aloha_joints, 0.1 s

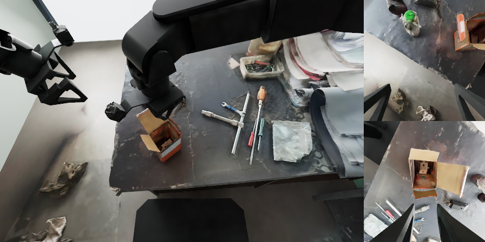R joints -88 2 103 -92 -76 38 73, 440 82 213, 0 0 -100, 77 64 0, 32. L joints 90 -73 -104 107 81 -20 -51, 500 299 244, 24 -34 -91, -82 -57 0, 91. Torso joints 63. Base. Camera 217 27 548, 50 1 -86, 0 -100 -2
[1.573, -1.270, -1.822, 1.864, 1.410, -0.348, -0.886, 0.91, -1.533, 0.035, 1.804, -1.598, -1.335, 0.668, 1.272, 0.32, 0.063, 0.000, 0.000, 0.000]

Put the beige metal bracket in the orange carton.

[1.573, -1.270, -1.822, 1.864, 1.410, -0.348, -0.886, 0.92, -1.587, 0.100, 1.805, -1.598, -1.364, 0.730, 1.237, 0.32, 0.063, 0.000, 0.000, 0.000]
